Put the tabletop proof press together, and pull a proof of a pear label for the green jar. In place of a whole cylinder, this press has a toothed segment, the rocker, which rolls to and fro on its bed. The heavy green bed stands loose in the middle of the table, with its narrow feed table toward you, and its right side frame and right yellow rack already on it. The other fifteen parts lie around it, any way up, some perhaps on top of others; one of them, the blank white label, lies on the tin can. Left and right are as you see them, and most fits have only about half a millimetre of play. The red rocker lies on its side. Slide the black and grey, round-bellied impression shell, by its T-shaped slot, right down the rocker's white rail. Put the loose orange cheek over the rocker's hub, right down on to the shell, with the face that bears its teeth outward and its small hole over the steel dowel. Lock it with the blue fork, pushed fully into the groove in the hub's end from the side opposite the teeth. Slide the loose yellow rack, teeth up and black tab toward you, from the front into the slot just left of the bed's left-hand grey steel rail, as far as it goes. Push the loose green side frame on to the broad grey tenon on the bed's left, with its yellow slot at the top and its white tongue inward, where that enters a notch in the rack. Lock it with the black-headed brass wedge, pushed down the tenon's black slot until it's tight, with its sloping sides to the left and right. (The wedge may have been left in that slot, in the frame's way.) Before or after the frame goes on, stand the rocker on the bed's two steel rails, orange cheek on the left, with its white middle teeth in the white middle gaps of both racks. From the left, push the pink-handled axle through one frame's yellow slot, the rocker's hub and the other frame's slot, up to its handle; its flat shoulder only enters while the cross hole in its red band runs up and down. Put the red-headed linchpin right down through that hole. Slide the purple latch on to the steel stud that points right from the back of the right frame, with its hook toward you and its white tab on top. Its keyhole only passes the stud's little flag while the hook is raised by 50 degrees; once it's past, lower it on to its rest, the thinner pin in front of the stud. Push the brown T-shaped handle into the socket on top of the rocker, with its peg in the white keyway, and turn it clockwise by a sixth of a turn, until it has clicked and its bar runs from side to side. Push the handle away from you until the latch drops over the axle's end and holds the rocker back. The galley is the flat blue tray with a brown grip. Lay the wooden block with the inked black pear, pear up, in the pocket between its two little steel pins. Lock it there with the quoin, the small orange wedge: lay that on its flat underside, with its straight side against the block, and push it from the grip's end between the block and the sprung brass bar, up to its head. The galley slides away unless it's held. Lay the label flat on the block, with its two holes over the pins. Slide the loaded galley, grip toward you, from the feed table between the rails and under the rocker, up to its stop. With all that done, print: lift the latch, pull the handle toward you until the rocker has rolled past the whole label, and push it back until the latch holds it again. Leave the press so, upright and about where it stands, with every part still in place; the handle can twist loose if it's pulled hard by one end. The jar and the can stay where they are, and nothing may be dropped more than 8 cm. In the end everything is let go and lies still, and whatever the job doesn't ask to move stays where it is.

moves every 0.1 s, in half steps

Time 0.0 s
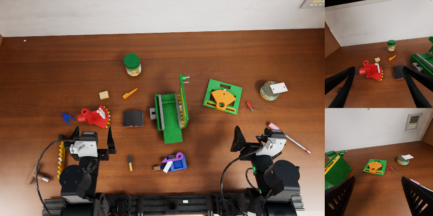C569 R574659290503529596599511493097 L448658292496519598600509502097

R499498503496500500500 L501498502496500500500
R500496504493498499500 L499498503493500499500
R498490510484498499500 L501490506484498499500
R496472515479496497500 L502474508479498497500
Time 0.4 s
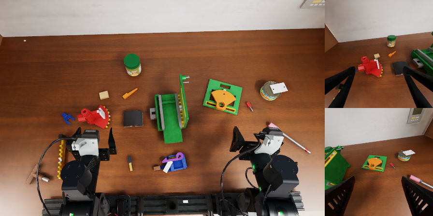C569 R574663290503539592599511492097 L448662292497530595600509501097

R495454522473494495500 L500456513474496497500
R493450528471492494500 L498448519473496495500
R492454530465490492500 L499448521471496494500
R490456531463490493500 L500450522468494493500
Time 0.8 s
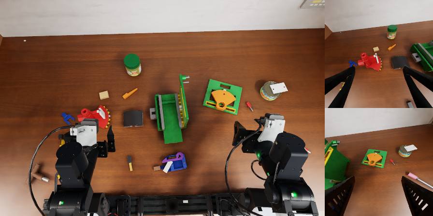C569 R573659293502560580599508492097 L448660293496552585600507500097

R491452533465490492500 L500448522471494494500
R492452535468490493500 L501446526472494493500
R493452537468490493500 L499448527472494493500
R493454537467490491500 L500448529471494494500
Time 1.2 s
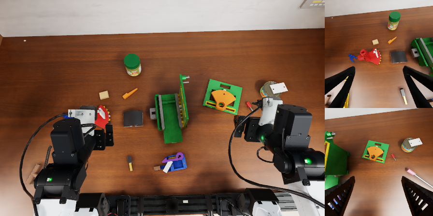C569 R572655297499579561600505494097 L448657295496572569600505500097

R493452537467490491500 L502450528471494494500
R496454537467490491500 L503452530471494494500
R497452541470490492500 L504450531474494492500
R496460539472490491500 L502454532477496493500
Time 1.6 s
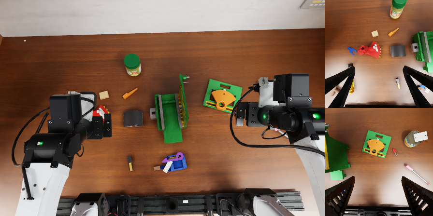C569 R571651301499592539600503497097 L448654296496588548600503502097

R498468532481492493500 L504462527487496495500
R498470529483492492500 L504462527482496495500
R498470528481492493500 L503462525475496494500
R498474529484492494500 L505462533474496492500
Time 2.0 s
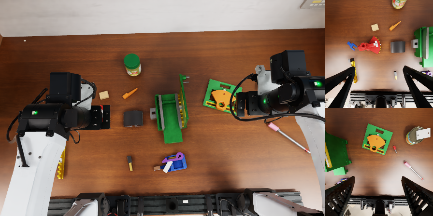C569 R571647303499597524600501499097 L448651297496595531600503503097

R499480525488492494500 L506466532479496492500
R500484518497494495500 L507472525490496494500
R499486516502494495500 L507476523497496495500
R499488512503496496500 L506478517497496495500
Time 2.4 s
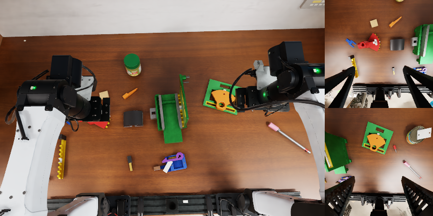C569 R571646305500598520600500500097 L448649299498598520600502503097

R499490512503496496500 L504480518
R500490509503496496500 L505484515
R500490509503496496500 L506486513505498497500
R499492507 L503484512505498497500
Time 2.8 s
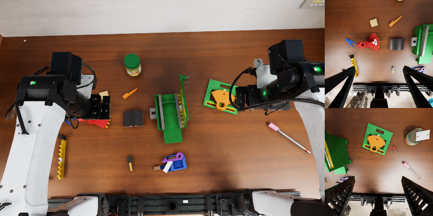C569 R571645306500598521600500501097 L448648300498598519600501504097

R500496504 L503484512505498497500
L502488510
L503496505
hold
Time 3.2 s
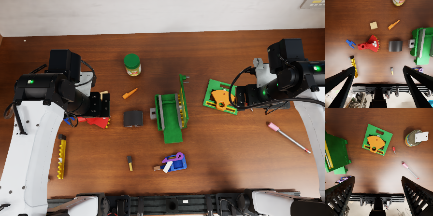C569 R571645306501598521600499502097 L449647301499598521600500505097

hold
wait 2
R488500499 L493490503503498501500
R475500499 L488482508504496500500
R450500497 L472464515509490500500
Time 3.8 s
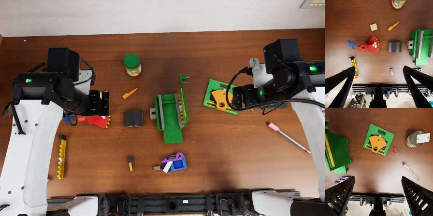C569 R568645306501598521600498505097 L448644302499597523600500505097

R431500495 L457452521512486501500
R448500498503508501500 L465464514509488500500
R448500498503510501500 L468470513507490501500
R441500497503512501500 L470470512505490502500
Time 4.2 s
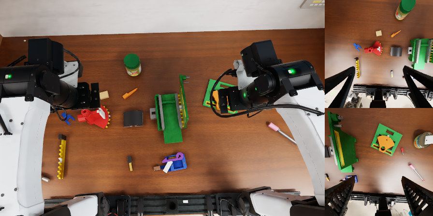C569 R557645305500598521600498507097 L443638306497596528599499512097

R428500498503510501500 L466464516508488503500
R425500500503512501500 L470470512508490503500
R423500501503512501500 L475480507505492502500
R425500500504514503500 L478486504503494501500
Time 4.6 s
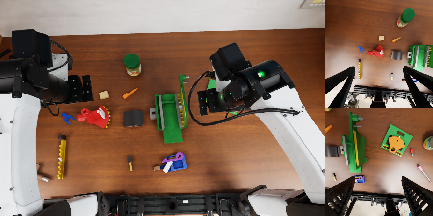C569 R542645304500598522600498509097 L439632308495594532599499517097

R426500497504514503500 L483494501
R424500498503514501500 L488498499
R427502499503512501500 L493500499
R427510499503512501500 L493500499
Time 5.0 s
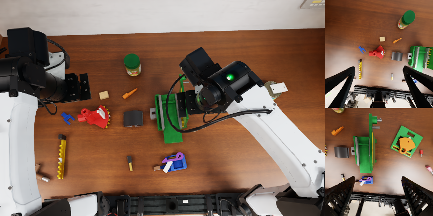C569 R528645303499597522600498509097 L438632309495594533598499518097

R428516498503514501500 L493502499
R432516501503512501500 L495502498
R433526503504512500500
R432532506505512502500
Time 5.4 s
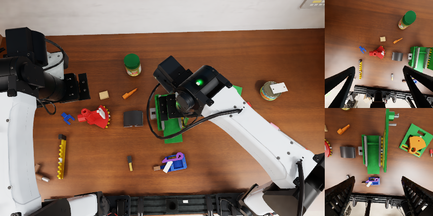C569 R516649302500598522600498509097 L438632309495594533598499519097

R434536505505512502500
R434540505505512502500
R434544505505510502500
R435544504504510503500
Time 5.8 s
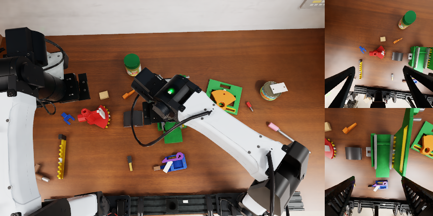C569 R504657301501597523600497508097 L437632309495594533598499518097

R435546504504510503500
R432546506505510502500
R434544505505508502500
R433546503505508502500
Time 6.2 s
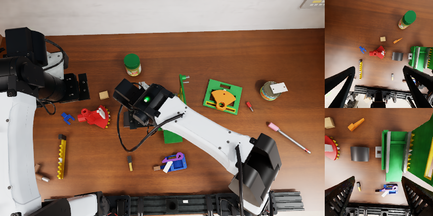C569 R492665300501597524600497508097 L437632309495594533598499518097

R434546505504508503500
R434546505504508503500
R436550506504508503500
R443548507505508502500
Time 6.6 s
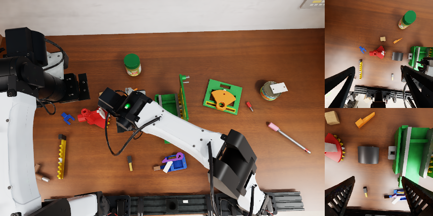C569 R481673300500597524600498508097 L437632309495594533598499518097

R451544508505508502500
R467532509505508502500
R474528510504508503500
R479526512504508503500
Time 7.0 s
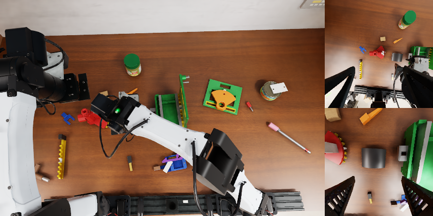C569 R476678300501597525600498507097 L437632309495594533598499518097

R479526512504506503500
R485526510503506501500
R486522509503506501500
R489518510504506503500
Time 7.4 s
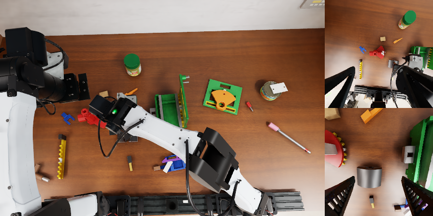C569 R474682300501597525600497507097 L437632309495594533598499518097

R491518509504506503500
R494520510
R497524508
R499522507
